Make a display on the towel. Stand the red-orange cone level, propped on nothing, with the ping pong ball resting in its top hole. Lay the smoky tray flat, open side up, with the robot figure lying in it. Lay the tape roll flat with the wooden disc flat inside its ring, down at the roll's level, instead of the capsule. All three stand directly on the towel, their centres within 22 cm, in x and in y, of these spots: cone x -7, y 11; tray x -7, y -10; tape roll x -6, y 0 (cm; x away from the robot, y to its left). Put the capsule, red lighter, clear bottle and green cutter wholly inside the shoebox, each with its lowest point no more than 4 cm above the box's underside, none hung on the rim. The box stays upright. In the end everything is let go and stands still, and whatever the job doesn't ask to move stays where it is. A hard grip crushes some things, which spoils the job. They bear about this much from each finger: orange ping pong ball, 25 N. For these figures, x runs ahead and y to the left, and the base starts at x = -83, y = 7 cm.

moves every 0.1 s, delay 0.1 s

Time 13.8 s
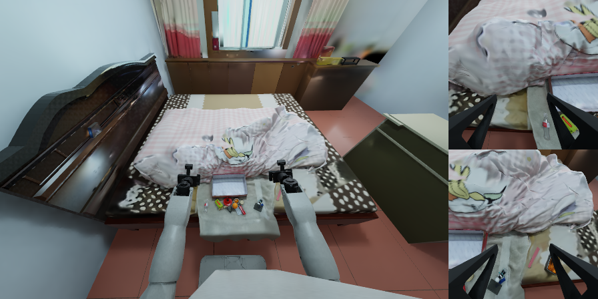C549 R584684360509564577599486501089e578652210 L445690355491568573599511501089e454653207 E500549

R486514484496501502500 L516513484496500499500
R486514484496500502500 L514511486497499499500
R483517480494500502500 L517514483496499498500
R481522475493501502500 L522519477494500498500
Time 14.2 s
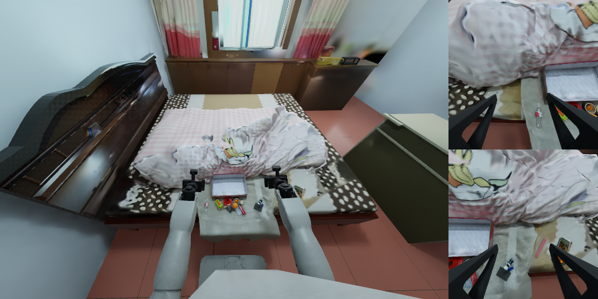C549 R579691353508569572599488501089e573653205 L451696349492572569600510501089e459652203 E500549

R483517481495500502500 L516515481495500498500
R482517481495500502500 L516514482495500499500
R483519479494500502500 L518515482495499499500
R482522476493501502500 L521518479494499498500
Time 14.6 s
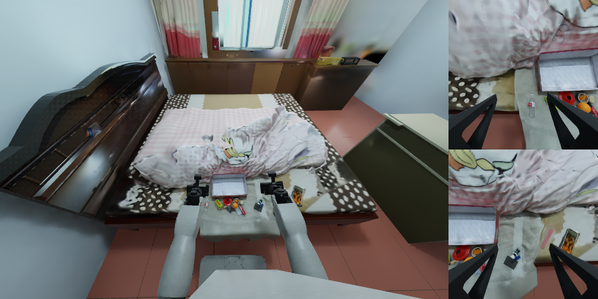C549 R573698346506574567600490501089e570652201 L457702342493577563600509501089e462652199 E500549

R485517482494500502500 L517514483496500498500e501497491
R483517481494500502500e497497491 L518514482496500498500e499497490
R483519479494500502500 L516517480495500498500
R481522476493500502500 L516521477493500499500
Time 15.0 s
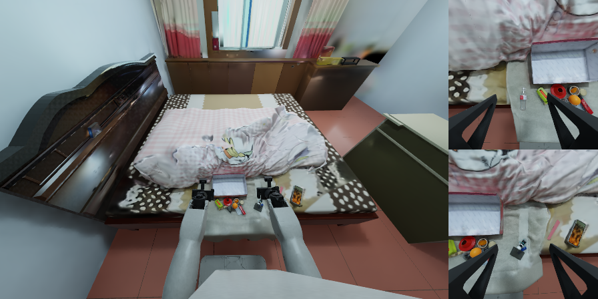C549 R566704339505579562600493502089e566652197 L465708336495580559600506500089e465652196 E500549

R487518480494501502500 L514516482495500499500
R485518480494501502500 L516514483495499498500
R481519479494500502500e497497491 L520516481495499498500
R478523475493500503500e498497490 L524519477494500497500e503497491
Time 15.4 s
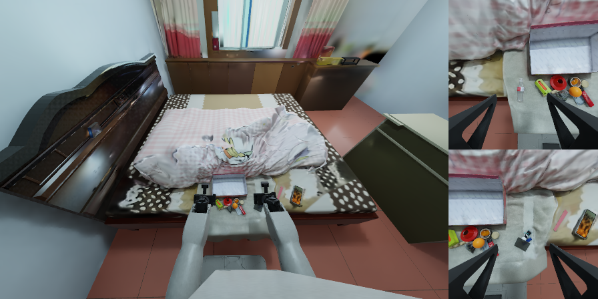C549 R560712331504583555600495501089e564651194 L469714330495584553600505501089e467651193 E500549

R485517481495500502500 L518515481495500498500e496497493
R491516482495501501500 L513513483495500499500
R490514484495501501500 L505512487496499500500
R486514484495500502500e502498495 L510512486496500499500
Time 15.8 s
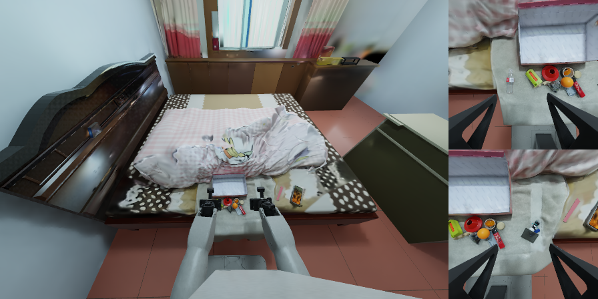C549 R556719325502587549600497501089e563651191 L477720323498588548600503500089e468651191 E500549

R486512485496500502500e506498496 L512511486497500499500e496498496
R491510487497499501500 L510508488497500499500e493498496
R502507492 L508505493
R501505494498501499500 L502504495
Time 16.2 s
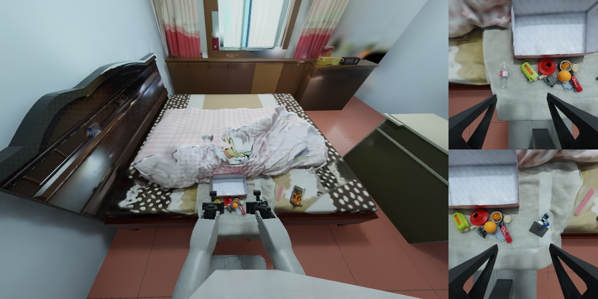C549 R550723320499589546600500502089e563650190 L482723319500589545600500500089e468651190 E500549

R498505494 L501504495499499500500
R496505493498500500500e510499499 L503504493e491499499
R494505493e513499500 L504504493498500500500e489499500
R496504494498499501500 L503504495
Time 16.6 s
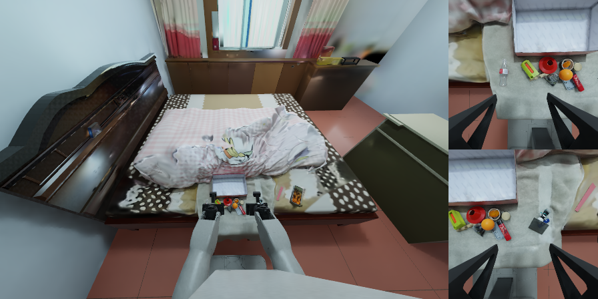C549 R547725317498590543600501502089e564650190 L483725317499590543600500500089e467651190 E500549

R503504496 L502503496499500500500
R502501497 L502501497
R499500498e508499501 Le493499501
Re508499501 Le492499502
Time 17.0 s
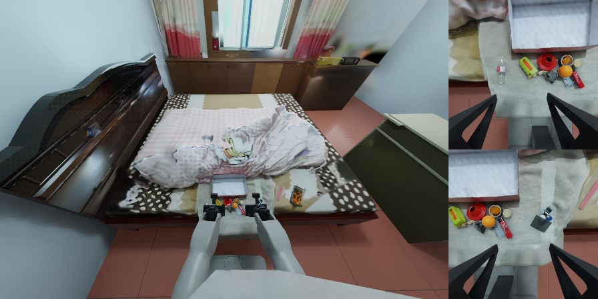C549 R548726316499591542600500501089e566651190 L483726316499591542600500501089e465651189 E500549

hold
R504499501 L498499501
R503499501
hold
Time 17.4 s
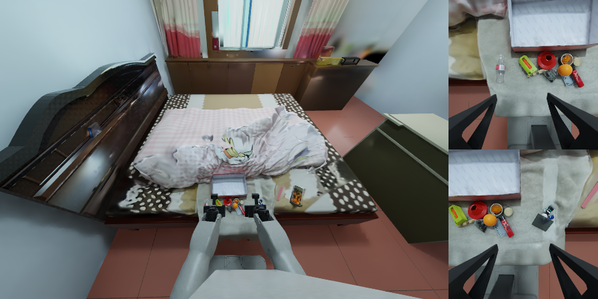C549 R548727316499591542600501501089e567651190 L483727315499591542600500500089e463651189 E500549

hold
L500498500
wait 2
L500498501
R500498500
hold
R500498500
R500498500
R504504503500504500487 L493505505499500500461
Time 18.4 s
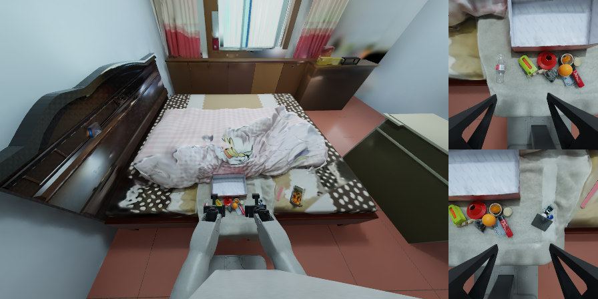C549 R548727316499591542600500501089e567651190 L483727315499591542600500500089e463651190 E500549

R508510506501507500487 L487511511498501500461
R512516509502511500493 L480516518498501500475
R508517511503512500500e490500512 L474517523498501501495
R504516510503512501500e493500513 L475516523498501501500e475501530
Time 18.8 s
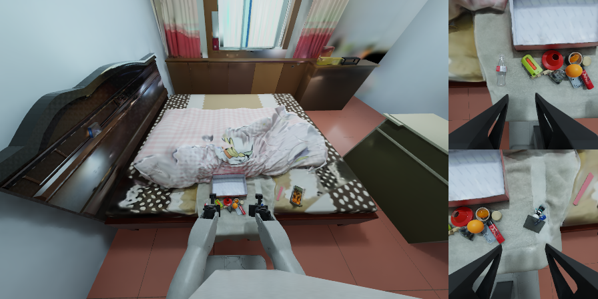C549 R555733319507589544599498487075e564651192 L477734319500592538600500499049e459652196 E500549

R506517512503511501500 L476516522498501500500e473500531
R513517512503512500500 L474516523498502501500
R509516511502511500500 L476515521
R500509508502507501500e499500512 L484509516499501500500
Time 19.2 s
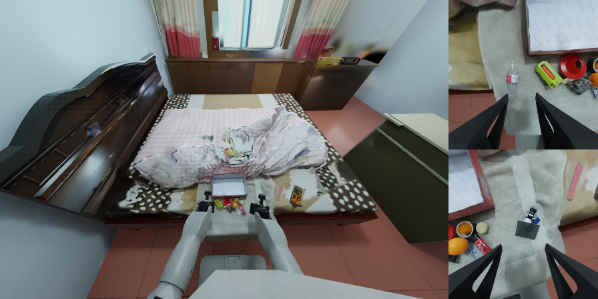C549 R561741322516587546596498472075e562652197 L467742327500594535600501498049e451652206 E500549

R499508508502507501500e502500512 L491507511
R504509508502507500500 L494507508499501500500
R513510508502507499500 L493507507e488497515
R506507507501506500500 L493505508499500500500e487496514
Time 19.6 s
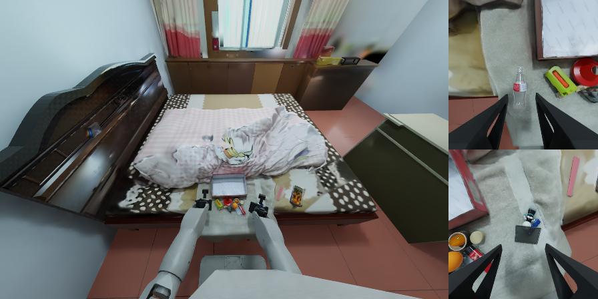C549 R564745325520586547593499462075e561652201 L465746329501594534600500496049e448652212 E500549

R500505505501504501500 L491502509
R496503505501503501500e506499507 L492500507
R498502504501503501500e510500507 L497501505
R503503505501502500500 L500503502
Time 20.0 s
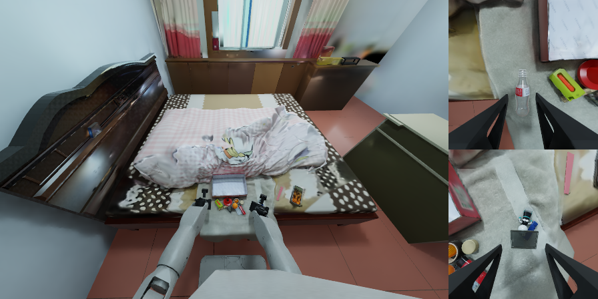C549 R561748326521586547591501459075e561652204 L463748331501594534600501496049e445651215 E500549

R511503505501504499500 L500504501e494497507
R506503504500504500500 L501503502e492497507
R499500503 L499500503
R497498503e505499503 L497498504
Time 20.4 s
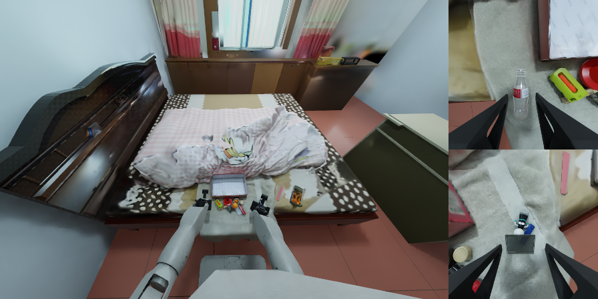C549 R566749327524585546589499455075e562652206 L464750330501594533600500496049e444651216 E500549

R496498502e505499502 L499497503
R496498502 L500497502
R502498502 L500497502
R501498501 L500497502
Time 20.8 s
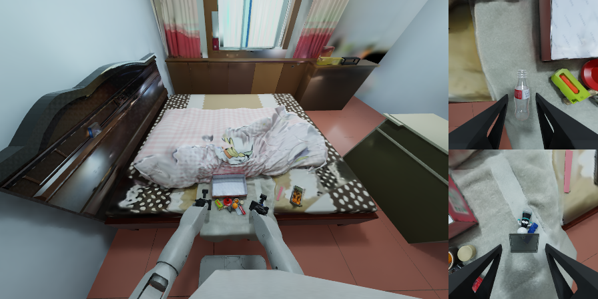C549 R564749327524586546589500454075e563652206 L463750331501594533600500496049e443651217 E500549

R499498501 L500497501
R499498501 L500497501
R499498501 L500498501
hold
L500498501
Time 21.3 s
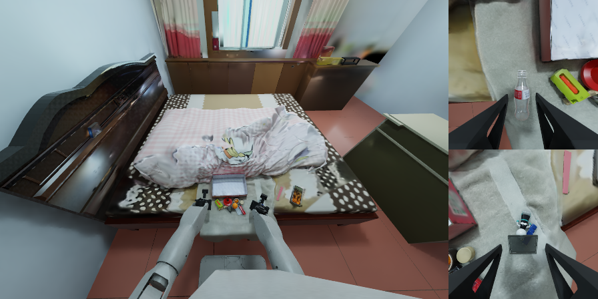C549 R565749328524585546589500454075e563652207 L464750331501594534600500496049e443651217 E500549

L500498500
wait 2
R499505499 L500505497
R499511498 L499510494
R499514498 L500514493
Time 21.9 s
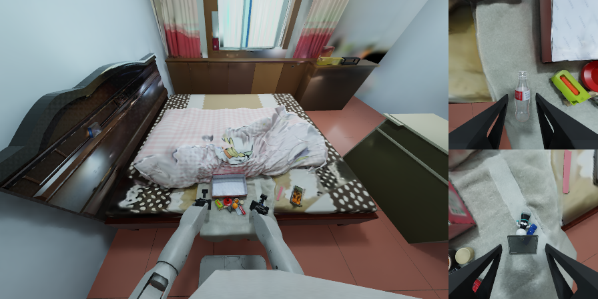C549 R564752327524585546589500454075e563653208 L462751331501594534600501497049e444651217 E500549

R499513499 L501515495
R499510501e507499508 L502513497
R499508502e508499508 L502510500e498497509
R502503502501499499495 L503504502500501500495e497497507
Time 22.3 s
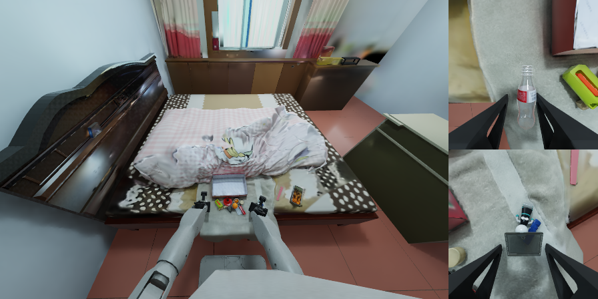C549 R562757327523586546589501455075e564653210 L462757329500594534600501497049e444651218 E500549

R505500502501500499495 L502499502500501500495
R502499500500500499492 L498498502500500500492
R500498500500500500492 L498498501500500500492
R499497501500500500492 L499498501500500500492
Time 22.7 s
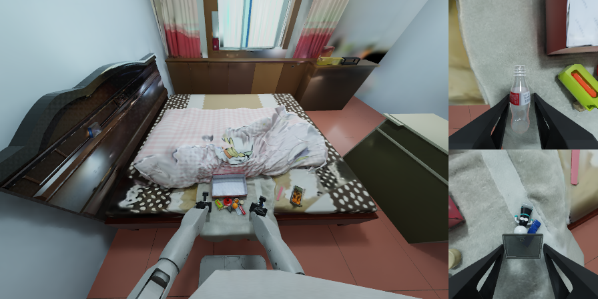C549 R564758327524585546589500454063e565653211 L463758329501594533600500496038e443651220 E500549

R499498501500500500492 L500498500500501500492
R499498500500500500492 L500498500500501500492
R500498500500500500492 L499498501500500500492
R500498500500500500495 L499498501500500500492
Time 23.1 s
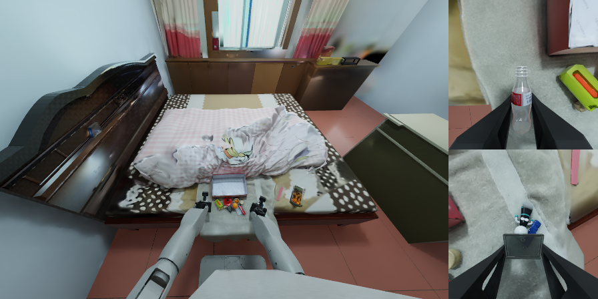C549 R564758327524585546589500454060e565653211 L463758329501594533600500496031e443651220 E500549

R500499500500500500495 L502498500500500500495
R500499500500500500506 L502499500500500500495
R500492500 L501491499500500500506
R500485500 L500483500
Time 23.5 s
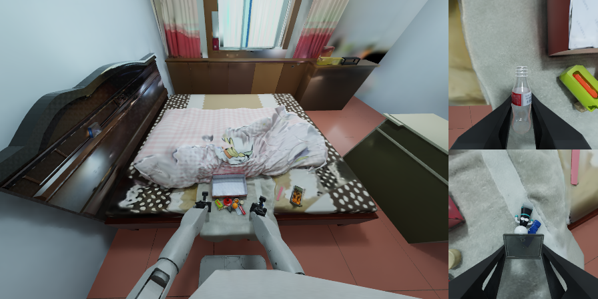C549 R564757327524585546589500454060e565653210 L463757329501594533600500496030e443651219 E500549

R500477500 L501470500
R501475498 L499463499
R501483495 L499469495
R501491495 L499479493
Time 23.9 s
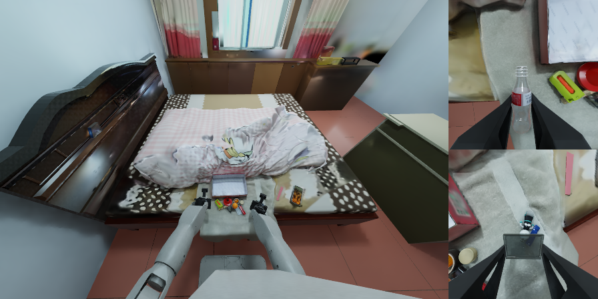C549 R563748329524585548589501455060e565653207 L463744332501594535600501496030e440651216 E500549

R502495497e507498497 L501485495e487496495
R503496497e508498498 L499488495e485495497
R504496497 L495489497
R503496498 L497491499
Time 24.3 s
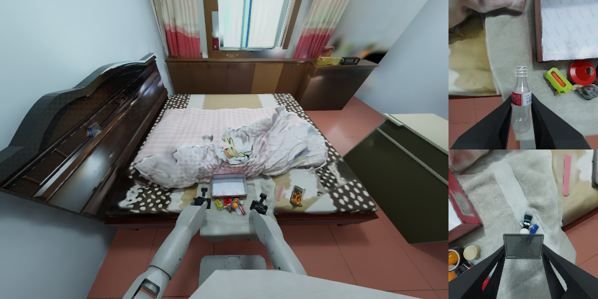C549 R564746328524585547589500454060e567653206 L463739331501594534600501496030e437650214 E500549

R501499497 L500493498
R501501497 L500494496e488495501
R501501497 L500493495e485494501
R501500497 L496491499
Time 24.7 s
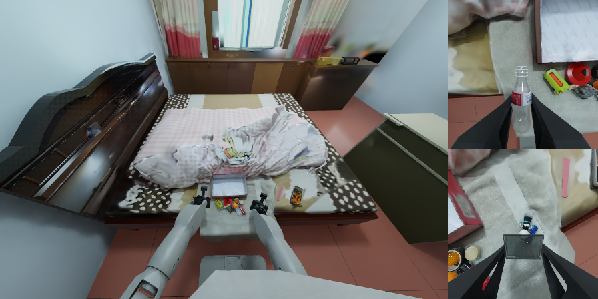C549 R563746328524585547589500454060e567653206 L464738329502595533600500496030e435649214 E500549

R501499498 L497493500
R501500498 L500496500
L500499498e493496502
L500499498e493496502
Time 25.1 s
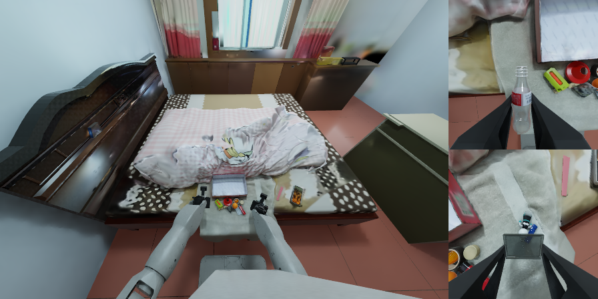C549 R564746328524585547589500454060e567653206 L463736330501594533600500496030e433649213 E500549

R500498500 L497498500
R500498500 L498498501
hold
hold
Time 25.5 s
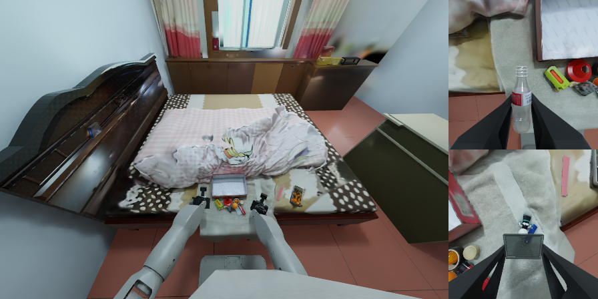C549 R564746328524585547589500454060e567653205 L462736329501594533600500496030e431648214 E500549

L501499499
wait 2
L500498500
L500498500
L500498500
R500498501 L500498500
R496498496498498501500 L506498509
R492498491495495502500 L513498518501500500500
R490497486493492502500 L520495529503500500500
R488497483492491503500 L527495533504500499500e511499530
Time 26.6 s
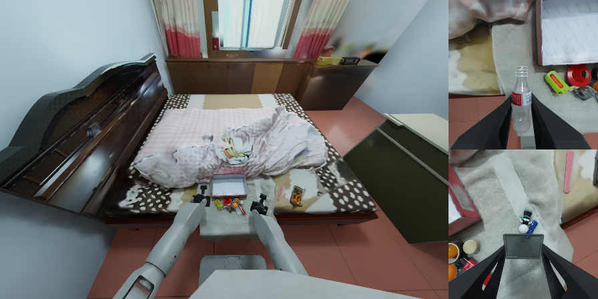C549 R562747324520588543591499460060e568653204 L464735335500594535600501497030e433648219 E500549

R488497484492492503500 L527496530503501499500e509497531
R488497484492491503500 L522496531503500500500
R486497484492490503500 L518496534504499500500
R486497483492491503500 L524497533503500500500
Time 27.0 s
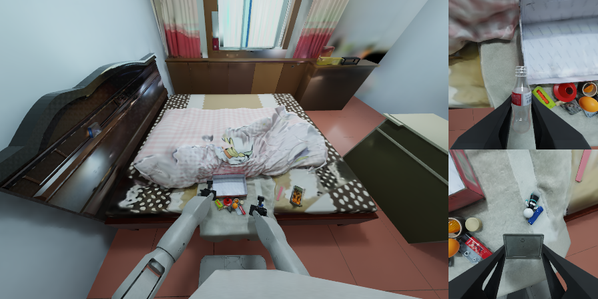C549 R556746317512594533596498472060e571652202 L473735347500592539600501497030e438648229 E500549

R488499483491491503500 L528496533503501499500
R487501483490491503500 L529496532503501499500e519494532
R487501485491491503500 L527496532503500499500e518492532
R491511492492494503500e514499514 L520508528
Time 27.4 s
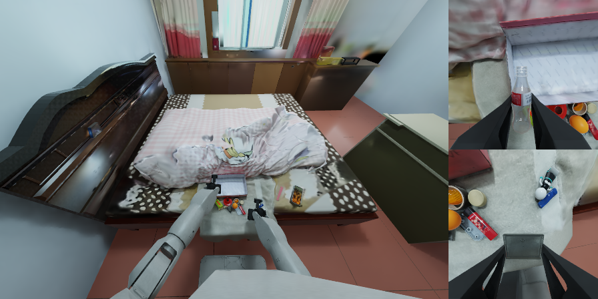C549 R552748309505598521599498484060e573652202 L483735358501591542600500495030e445647241 E500549

R495521496492497503500e514499523 L517519523502500500500
R504523503493498500500 L513523516
R508510507497500499500 L510514507
R500503506 L507511502
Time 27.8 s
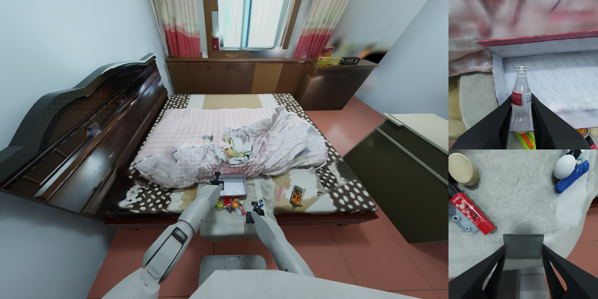C549 R551756307503599511599499487060e577652207 L486743366501590544600501497030e452645250 E500549

R496502505e511498510 L504514500
R497504503e514497510 L501517499
R503503503 L503513499
R510500508 L505508500
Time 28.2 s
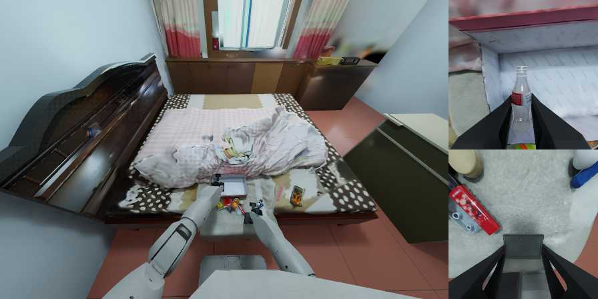C549 R548758306500599511599501488060e579652210 L486749365501590544600501497030e455644253 E500549

R504500506 L505506501
R499499504e509497508 L504505500
R498498503e511497508 L504506499
R503497505 L504506499
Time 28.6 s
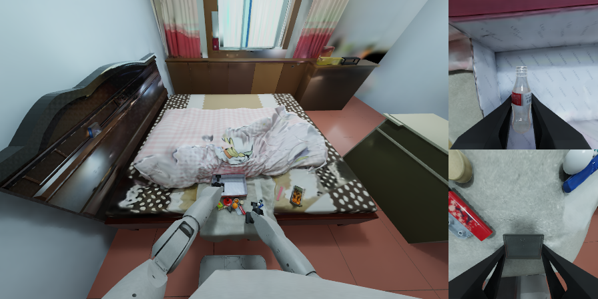C549 R547759306500599511599502488060e581652211 L486751366501590544600500497030e457643255 E500549

R507496507 L504506499
R503497505501500499517 L504502500501501500521
R498498502500500500517e504498504 L504499500501501500521
R498498500500500500512e505498503 L503499499500500500515
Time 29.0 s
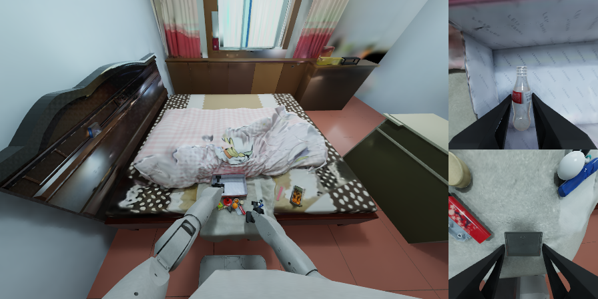C549 R550758308501599512599500487075e583652212 L486753366501589545600501497048e459643256 E500549

R501498501 L503500498
R504498501 L503500498
L504499499
R499498500 L503499499
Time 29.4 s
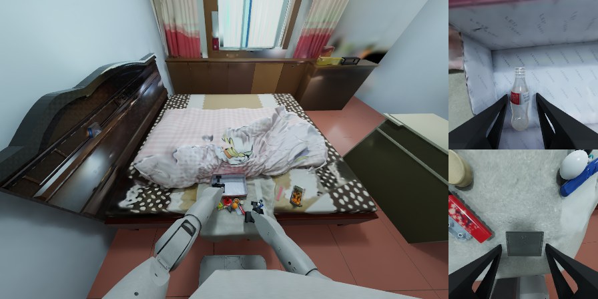C549 R550758308502599512599500487076e583652213 L487753366501589545600500497050e459643256 E500549

R499498500
hold
hold
hold
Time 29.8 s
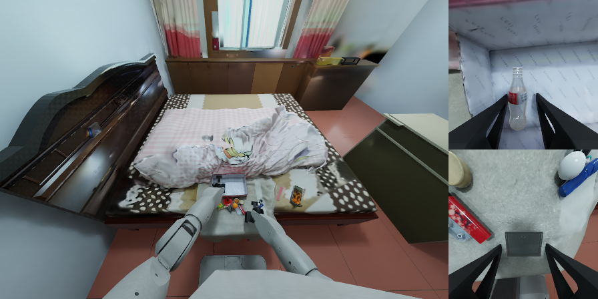C549 R550758308502599512599500487076e585652212 L488753365501589545600500497050e458643255 E500549

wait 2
R500487500504500500500 L500487500
R500476501507499499500 L500476500
R501474503508494500495 L502464500501505499500
R505483500506488501495 L495464495500507500500
R509490500504490500492e535491503 L490475493499506501500
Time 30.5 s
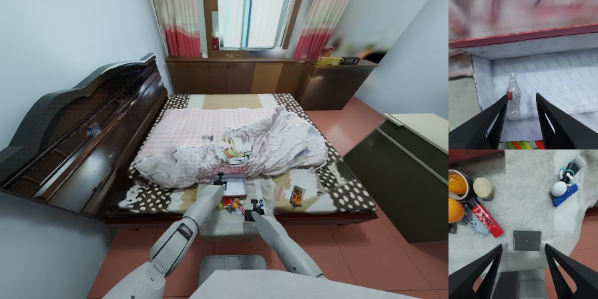C549 R548750310498598522600503495071e591651210 L491740367505589545600500490050e453644252 E500549

R515494504502488499492e539489514 L491487492499510502500
R513495510501483501492 L495493489499516501500
R514493517502481502492 L495495489500520502500
R518493519503482500492 L488495494500518503500
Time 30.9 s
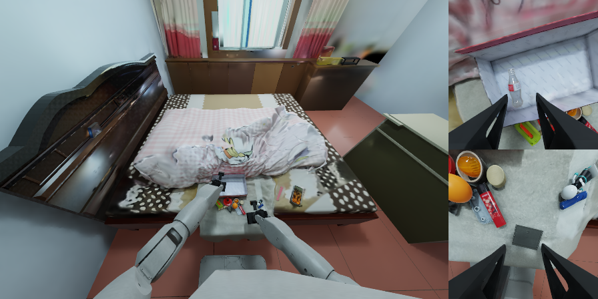C549 R550749310491597522598506516058e604647215 L492738361513590542595500470050e442643250 E500549

R516495516502481500492 L487494498500518503500
R513497512501481501492e534480534 L490493499501518502500
R513496513501481501492e532478535 L491492500502518502500
R517493519502481501492 L492494498501518502500
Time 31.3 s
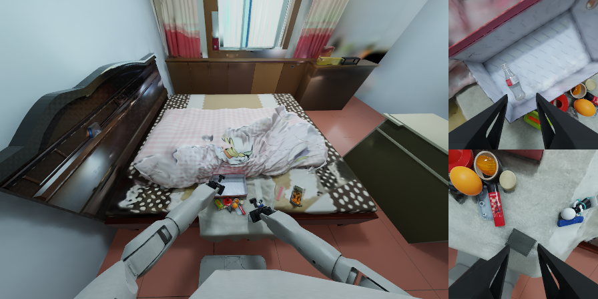C549 R552750312481596519590509543045e616641226 L490738358521591537584502446050e432640253 E500549

R518492523503482500492 L493495496500519502500
R514493520503482501494 L493494498501519502500
R510495516502481502500 L492492500501518502500
R510495514502481502500 L493493499501518501500
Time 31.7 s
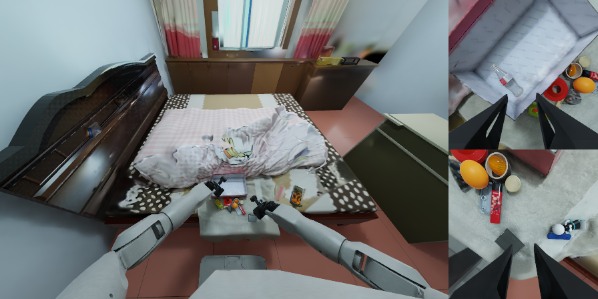C549 R556748317473595515575511566036e623634237 L489739354528591529566503425050e425635257 E500549

R512494516502482501500 L494493498501519501500
R512494518502482501500 L494494498501519502500
R511494518503482502500 L494495498501518502500
R510494516503482502500 L495494498501518501500
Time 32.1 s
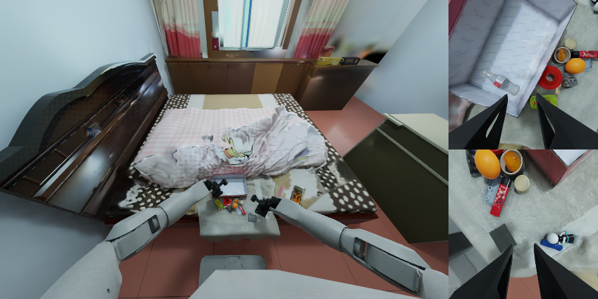C549 R559748322467594510554511583036e626629246 L490738350535592520543504410050e421630262 E500549

R509495514502481502500 L494495497500518501500
R509495514501481501500 L493496497500518502500
R509495516502482501500 L493495498501518502500
R506494517502482502500 L495494498501519501500
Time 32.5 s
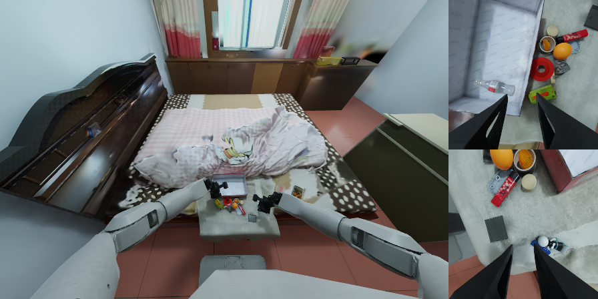C549 R564747325463593502530510595036e627625254 L490738347537592510517504402050e419626267 E500549

R504495514502481502500 L495495497500519501500
R502496512501481502500 L494496497500518502500
R501495513501481503500 L496496497501518502500
R502496514502481503500 L499495496500519501500
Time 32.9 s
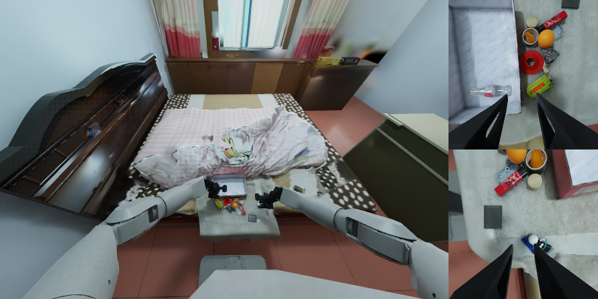C549 R567746329460591492503510599036e624623261 L488738344537593500490503401050e419623271 E500549

R503496514502481502500 L500495495500519501500
R502496512501481502500 L501495496500519501500e505495507
R502496511501480502500 L501495495500519500500e505496506
R501496512501480502500 L500498492500518500500
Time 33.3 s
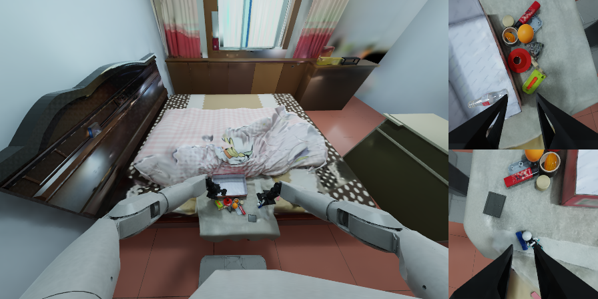C549 R570746333460590483476507597036e619622268 L488737340534593489463502407050e420621274 E500549

R502496512501481502500 L500497493500519501500
R501496512501481502500 L499497494500519502500
R501496511501481502500 L501495496500519501500
R501496512501481502500 L502495496500519500500
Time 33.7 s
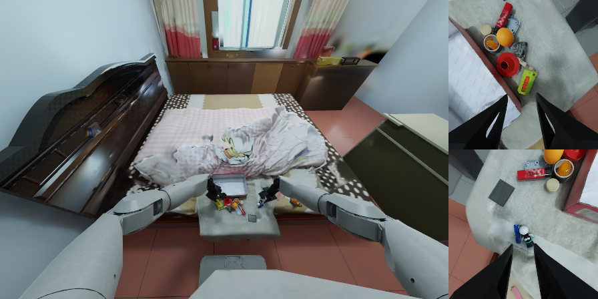C549 R573745336463589474451505587036e611621274 L487738336528594480439501420050e422620277 E500549

R501497512501481502500 L500497496502518503500e505502500
R501497511502481502500 L499499496504516505500e503504496
R497497507501488501500 L502500495503508503500
R497497506501490501500e478503505 L503505490505503506500
